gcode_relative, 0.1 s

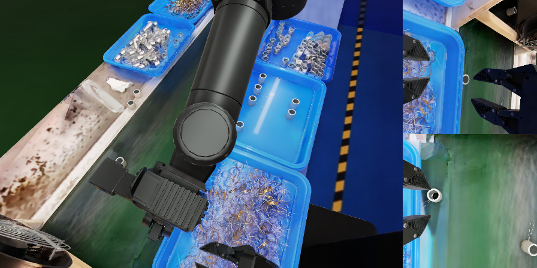R 393 86 74, 19 4 -98, -7 -100 -5, 39. L 278 131 55, 77 1 -64, 1 -100 0, 27. Camera 282 142 596, 18 -49 -85, -94 -34 0

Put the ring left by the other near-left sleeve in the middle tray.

T1 G91 G1 X-0.2 Y3.8 Z-2.9 A0.1 B0.2 C-0.1 S40.2
T2 G91 G1 X-1.8 Y-0.6 Z-2.8 A0.0 B0.0 C0.0 S17.0
